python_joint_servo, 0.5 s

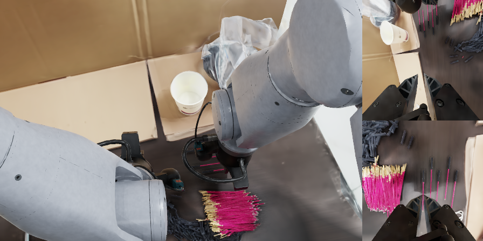R joints 20 -93 -82 -97 94 7 13, 352 -131 20, -1 1 -100, 100 -1 -1, 1. L joints -22 -82 56 -125 -98 36 45, 359 56 115, 56 -1 -83, -82 9 -56, 13. Camera 100 7 845, 41 -6 -91, -16 -99 0
right.servo_j([0.344, -1.623, -1.432, -1.686, 1.648, 0.128, 0.231])
right.gripper.move(0.001)
left.servo_j([-0.384, -1.423, 0.972, -2.176, -1.714, 0.634, 0.791])
left.gripper.move(0.013)

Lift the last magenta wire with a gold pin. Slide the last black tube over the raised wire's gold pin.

right.servo_j([0.331, -1.626, -1.435, -1.684, 1.650, 0.133, 0.211])
right.gripper.move(0.008)
left.servo_j([-0.532, -1.332, 1.093, -2.213, -1.493, 0.598, 0.456])
left.gripper.move(0.012)
